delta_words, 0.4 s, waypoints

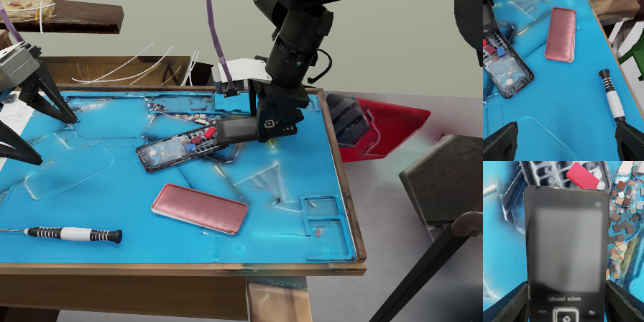R 37 400 436, -30 95 -10, -16 5 99, 53. L -234 324 327, 74 64 -20, -23 -4 -97, 71. Camera 429, 1 75 66, 100 -2 0

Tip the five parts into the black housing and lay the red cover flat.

R left 2 up 46 near 18 tipaway 1 cw 8 tipleft 1 close 7 L near 1 tipaway 0 open 1
